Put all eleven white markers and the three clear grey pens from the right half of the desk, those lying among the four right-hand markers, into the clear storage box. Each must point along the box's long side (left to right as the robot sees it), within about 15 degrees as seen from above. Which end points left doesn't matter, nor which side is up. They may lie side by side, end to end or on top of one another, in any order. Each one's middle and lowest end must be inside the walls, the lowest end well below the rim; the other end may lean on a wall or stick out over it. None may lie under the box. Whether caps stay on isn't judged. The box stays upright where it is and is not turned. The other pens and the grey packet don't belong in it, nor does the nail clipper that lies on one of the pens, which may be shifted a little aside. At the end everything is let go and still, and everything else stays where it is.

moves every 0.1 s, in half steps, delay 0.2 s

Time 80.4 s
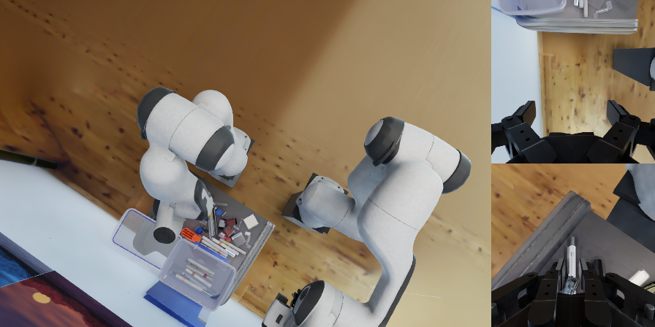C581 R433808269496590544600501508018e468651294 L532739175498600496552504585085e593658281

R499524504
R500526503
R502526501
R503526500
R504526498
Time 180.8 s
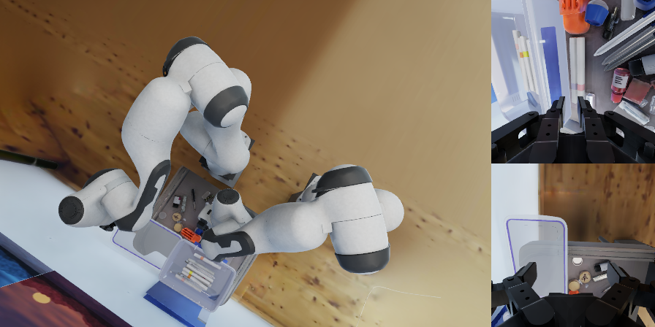C581 R395762250500600500549500587085e478651320 L474794215484582445547556568016e554652245

L486536504502496504500
L485526502
L479522500500496503500
L476520497
L474522496498496506500
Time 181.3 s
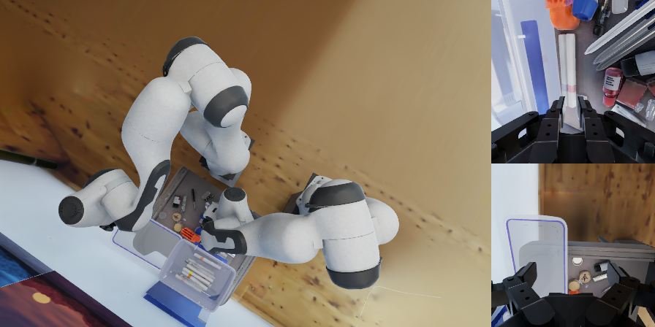C581 R395762250500600500549500587085e478651320 L476800215482581444547557567016e550654238

L476524497499496504500
L477520499
L479516500
L477510499
L476508497
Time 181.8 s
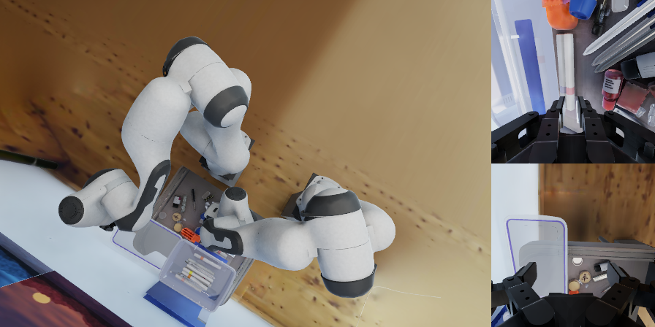C581 R395762250500600500549500587085e478651320 L476802215481580443546558567016e548655234

L476506497
L477506499
L482508500
L487508502
L494506500
